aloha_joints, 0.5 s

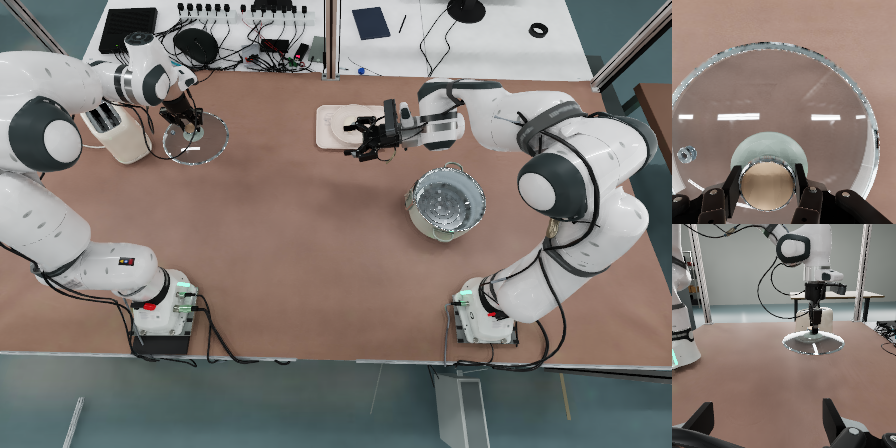R joints 39 14 -10 -128 106 115 -141, 443 -46 266, -2 98 -21, 100 2 1, 88. L joints 0 11 -5 -124 4 134 -8, 556 499 159, 0 2 -100, 3 -100 -2, 48. Camera -170 -21 1092, 37 -1 -93, 2 -100 2
[-0.005, 0.201, -0.082, -2.162, 0.068, 2.346, -0.141, 0.54, 0.678, 0.243, -0.175, -2.242, 1.848, 1.999, -2.467, 0.99]

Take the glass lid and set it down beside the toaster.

[0.064, 0.352, -0.055, -2.145, 0.043, 2.476, -0.030, 0.10, 0.680, 0.248, -0.174, -2.238, 1.847, 2.000, -2.460, 0.99]
